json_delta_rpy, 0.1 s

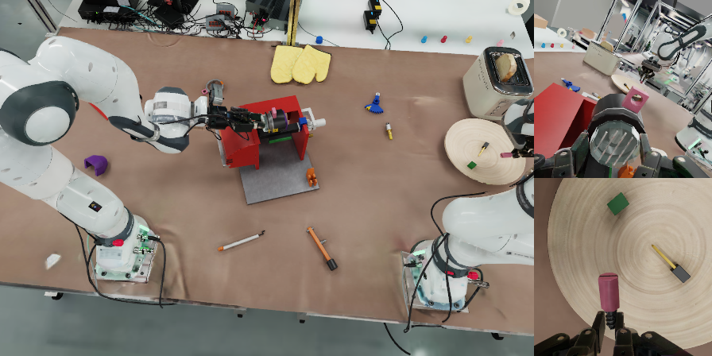R 393 -833 111, -5 -21 -98, 98 19 -9, 12. L 349 93 242, 16 -96 -22, -84 -25 48, 54. Camera -283 28 1110, 44 3 -90, 9 -100 1

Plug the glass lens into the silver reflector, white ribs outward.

{"right": {"grip": 0.00}, "left": {"position": {"x": 0.4, "y": -0.4, "z": 0.0}, "grip": 0.17}}
